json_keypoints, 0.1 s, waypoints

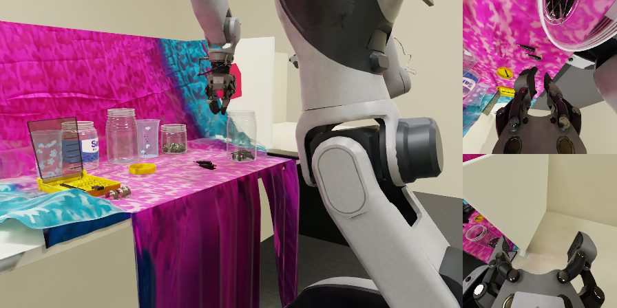R 351 -452 340, 89 37 -28, 37 -93 -3, 121. L 335 33 173, -2 10 -100, -94 -34 -1, 12. Camera -429 1017 274, 58 -79 -19, -81 -59 0
{"right": {"points": [244.5, -496.4, 373.0, 325.0, -387.3, 341.9, 377.3, -517.7, 337.5]}, "left": {"points": [337.8, 20.8, 292.2, 320.2, 27.1, 172.6, 350.6, 38.0, 173.0]}}

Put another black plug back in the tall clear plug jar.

{"left": {"points": [338.2, 40.7, 265.5, 317.9, 38.4, 145.6, 351.7, 60.7, 146.2]}}
